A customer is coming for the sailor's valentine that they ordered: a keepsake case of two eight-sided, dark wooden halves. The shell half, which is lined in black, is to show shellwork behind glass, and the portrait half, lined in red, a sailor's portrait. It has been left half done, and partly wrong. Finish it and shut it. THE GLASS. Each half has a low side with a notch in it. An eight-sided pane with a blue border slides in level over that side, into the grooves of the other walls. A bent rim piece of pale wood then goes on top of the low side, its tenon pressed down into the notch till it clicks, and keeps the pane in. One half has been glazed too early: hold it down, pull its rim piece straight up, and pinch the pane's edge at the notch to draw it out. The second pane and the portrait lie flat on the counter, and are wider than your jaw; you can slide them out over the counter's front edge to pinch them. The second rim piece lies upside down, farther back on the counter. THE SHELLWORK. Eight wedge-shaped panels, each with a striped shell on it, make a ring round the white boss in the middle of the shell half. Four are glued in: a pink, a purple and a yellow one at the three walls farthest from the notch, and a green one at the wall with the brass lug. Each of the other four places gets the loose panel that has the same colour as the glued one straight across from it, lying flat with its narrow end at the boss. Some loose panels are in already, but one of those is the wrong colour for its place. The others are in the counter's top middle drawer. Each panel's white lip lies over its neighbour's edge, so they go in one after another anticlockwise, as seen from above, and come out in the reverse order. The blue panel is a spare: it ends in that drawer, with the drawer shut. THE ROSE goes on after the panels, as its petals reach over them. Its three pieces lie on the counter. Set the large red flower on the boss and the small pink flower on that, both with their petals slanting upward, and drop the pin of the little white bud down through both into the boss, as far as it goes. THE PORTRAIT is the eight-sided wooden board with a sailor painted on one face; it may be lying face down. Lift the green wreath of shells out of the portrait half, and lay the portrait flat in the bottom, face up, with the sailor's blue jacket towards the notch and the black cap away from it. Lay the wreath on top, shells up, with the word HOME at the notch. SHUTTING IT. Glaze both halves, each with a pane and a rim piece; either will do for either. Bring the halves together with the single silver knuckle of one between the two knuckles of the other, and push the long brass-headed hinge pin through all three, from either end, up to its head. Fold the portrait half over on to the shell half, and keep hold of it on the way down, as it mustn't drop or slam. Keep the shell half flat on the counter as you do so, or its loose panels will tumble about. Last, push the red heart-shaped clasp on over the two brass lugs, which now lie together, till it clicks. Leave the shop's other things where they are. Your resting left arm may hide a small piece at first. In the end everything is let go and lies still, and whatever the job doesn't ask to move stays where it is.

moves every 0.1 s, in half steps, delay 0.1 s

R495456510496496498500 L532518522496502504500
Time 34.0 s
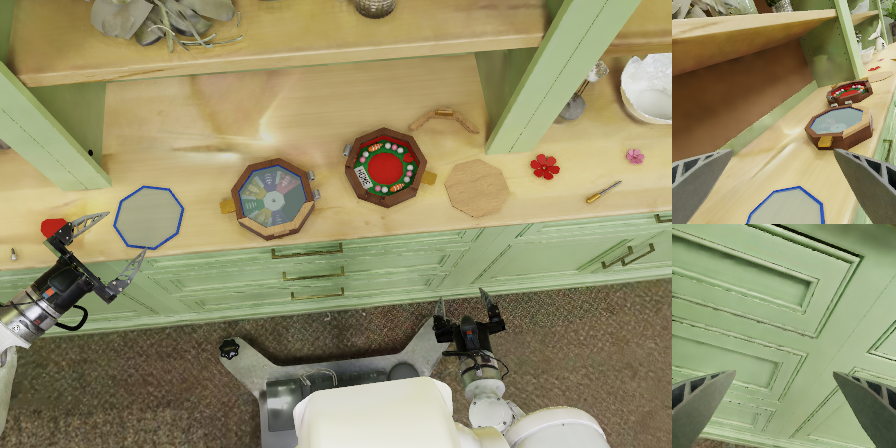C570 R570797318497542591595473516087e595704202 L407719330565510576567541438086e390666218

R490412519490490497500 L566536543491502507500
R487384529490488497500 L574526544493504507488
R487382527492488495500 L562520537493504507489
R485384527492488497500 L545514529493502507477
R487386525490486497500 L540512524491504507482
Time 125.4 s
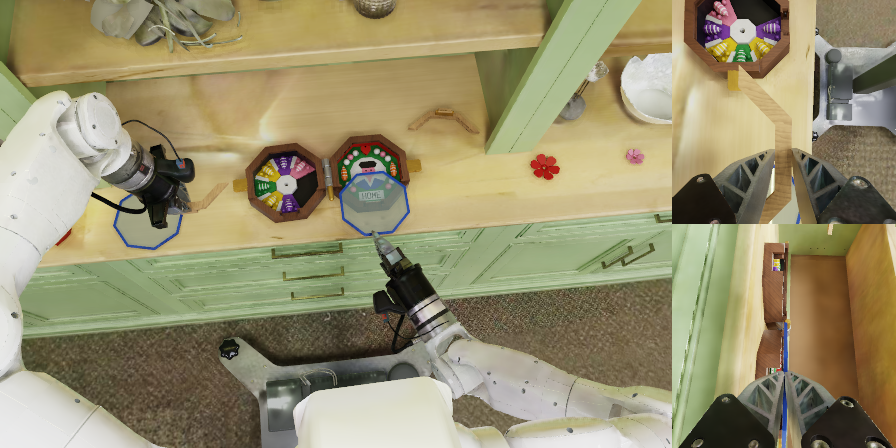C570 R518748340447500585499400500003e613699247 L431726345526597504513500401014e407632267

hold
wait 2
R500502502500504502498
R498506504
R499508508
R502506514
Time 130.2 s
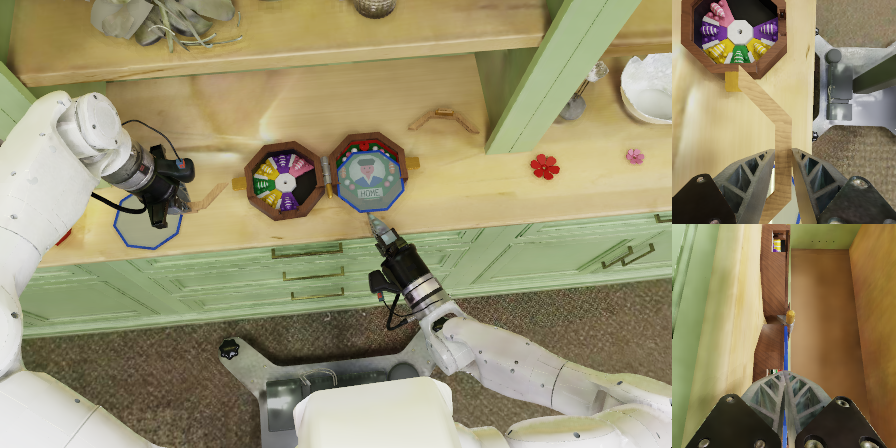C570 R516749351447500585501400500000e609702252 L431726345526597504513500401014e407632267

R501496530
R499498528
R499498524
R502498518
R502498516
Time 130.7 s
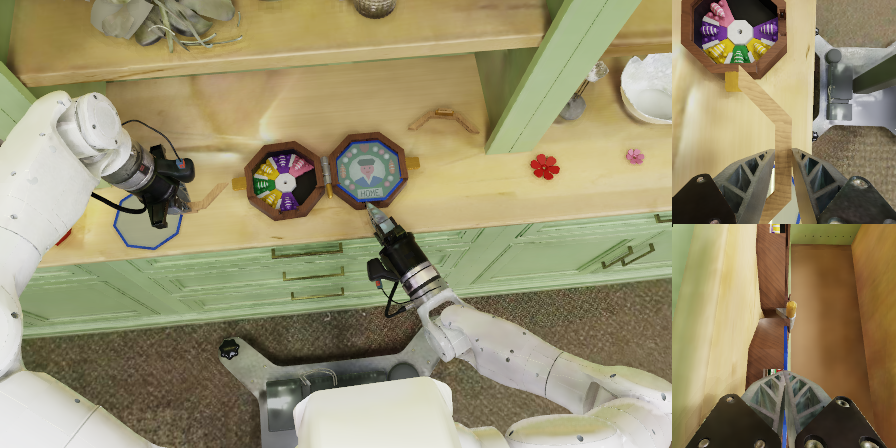C570 R516749356447499585501400500000e607703254 L431726345526597504513500401014e407632267

R500498516
R502498502
R503498488
R504498480
R504500486
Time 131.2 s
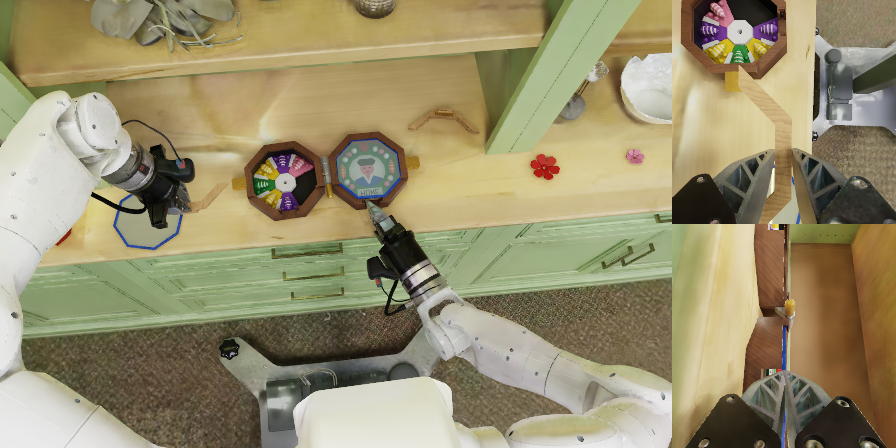C570 R516748357447499585501400500000e607703254 L431726345526597504513500401014e407632267

R503502488
R503500488
R502500484
R502500484
R502502484
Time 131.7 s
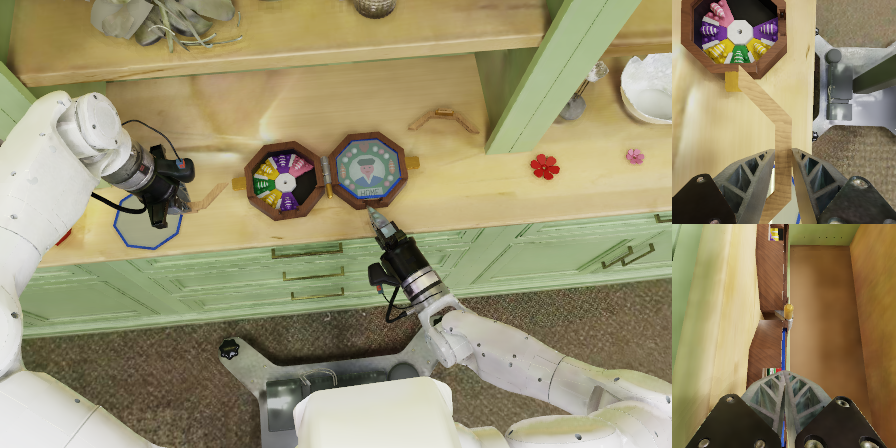C570 R516748353447499585501400500000e608702253 L431726345526597504513500401014e407632267

R503502490
R502500496
hold
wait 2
R502504480498498498500 L530504505
R502508460 L559510509
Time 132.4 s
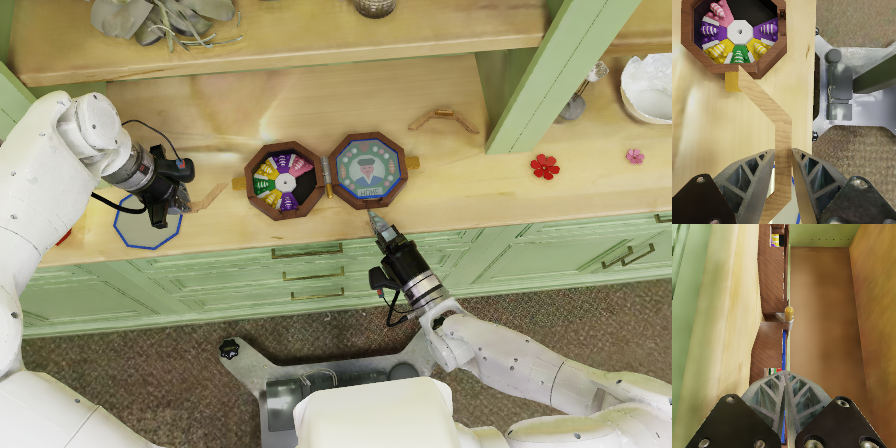C570 R517748351447500585501400500000e609702252 L431726345525597504513500401014e407632268

R499514450498496500500 L580512509
R498510466 L550508503
R496520461494494501500 L548508505
R494528447492490501500 L559512509
R493538435490488501500 L578512507
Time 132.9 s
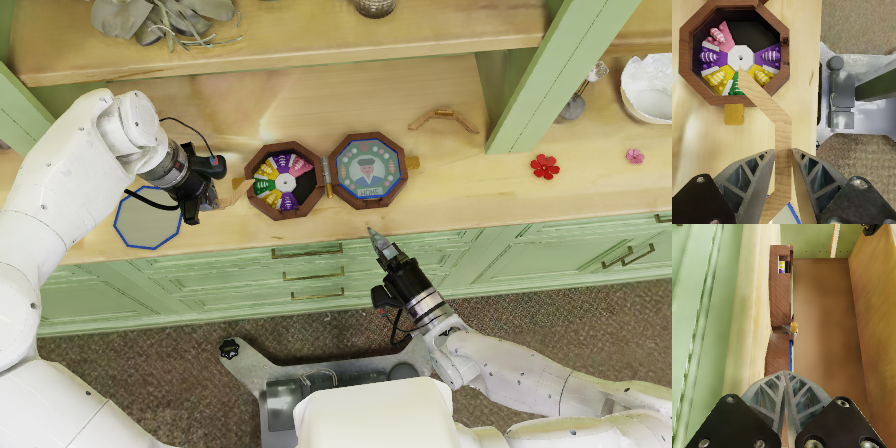C570 R516751341444502583501400502000e611700249 L445729347525597504514501401014e411632272

R495524457494492499500 L550508503
R494524467496492500514 L550508505
R492528467494492501508 L561512509
R492538459490490501505 L578512508
R493524473494494499500 L550508503
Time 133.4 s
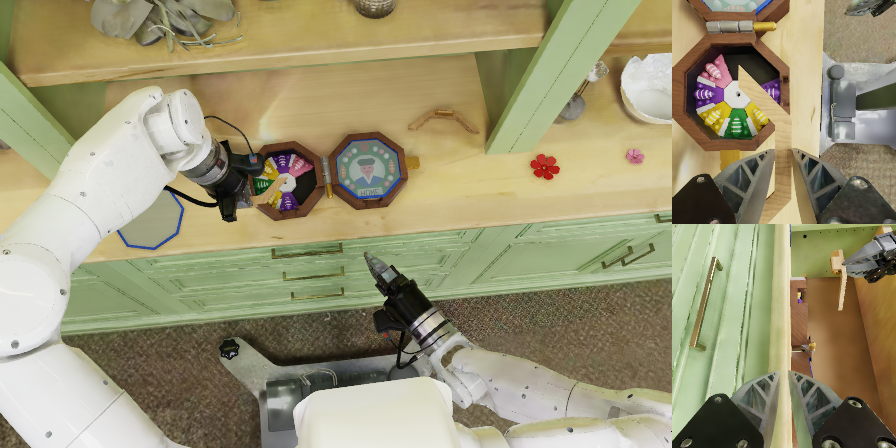C570 R515758331437506578501400509009e613699247 L460731350525597504514501401014e416632277

R495522487496494500516 L550508503e516516518
R493528493494492499516 L561512509500502500490e523520525
R488532497494490499509 L578512508
R492520499496494500500 L548508505
R488532501494490501505 L548508505
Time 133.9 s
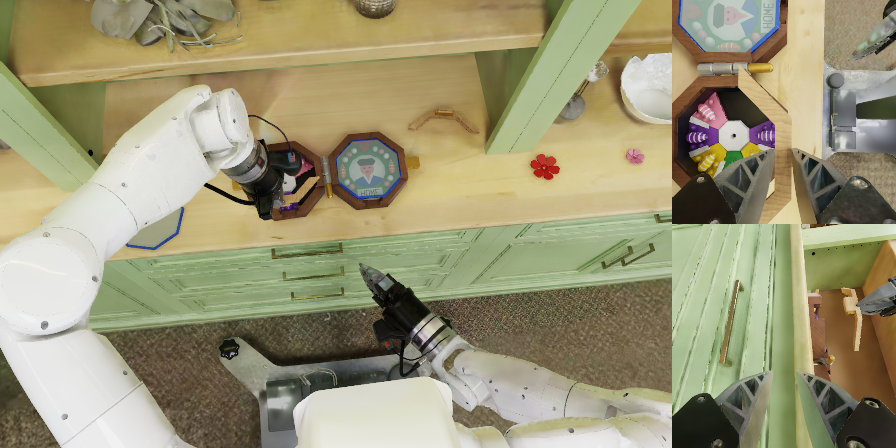C570 R513765327432510573500401513023e612700247 L474733351526597503512500401014e423635283

R480550500488484503505 L559510511
R479558506488482501500 L578512508
R487536507492490499500 L550508505
R486536515492490499500 L548508505
R478548516490484501500 L559510511
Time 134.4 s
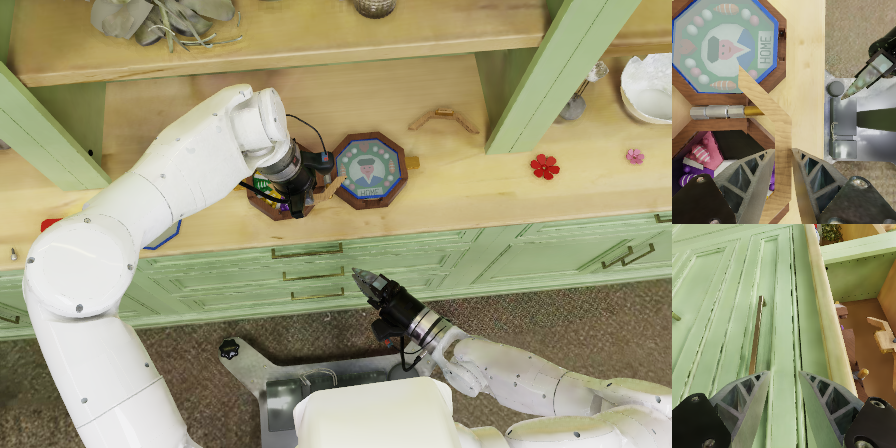C570 R508775327424515563500403522027e608703251 L487736353526597504512500401014e430637288

R479558526488484499500 L578512508
R488538519494490499500 L550508505
R489520527 L547508507
R486518533498498500500 L559510511
R484516538 L572512506498502500490
